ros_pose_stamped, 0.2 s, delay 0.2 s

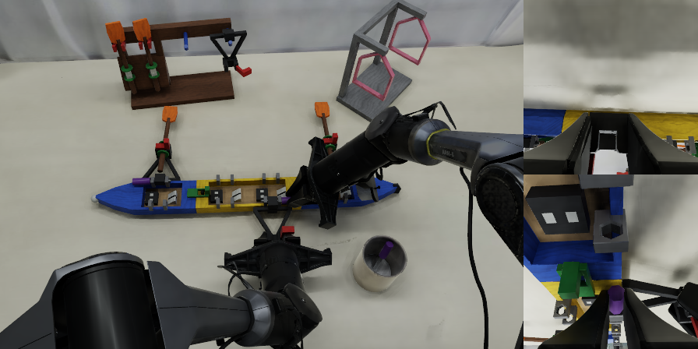R 342 -71 49, -1 57 -82, -100 -2 0, 11. L 269 -33 35, 74 1 -67, -2 100 -1, 27. Camera -12 7 713, 52 -2 -85, -2 -100 2
right_pose: {position: {x: 0.3422, y: -0.0708, z: 0.0487}, orientation: {x: -0.680, y: 0.668, z: 0.216, w: 0.210}}
right_gripper: {position: 0.0113}
left_pose: {position: {x: 0.2687, y: -0.0329, z: 0.0347}, orientation: {x: -0.012, y: 0.913, z: 0.000, w: 0.408}}
left_gripper: {position: 0.0274}

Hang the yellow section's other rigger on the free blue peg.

right_pose: {position: {x: 0.3420, y: -0.0892, z: 0.0486}, orientation: {x: -0.680, y: 0.668, z: 0.216, w: 0.210}}
right_gripper: {position: 0.0000}
left_pose: {position: {x: 0.2688, y: -0.0320, z: 0.0346}, orientation: {x: -0.010, y: 0.913, z: 0.004, w: 0.408}}
left_gripper: {position: 0.0162}
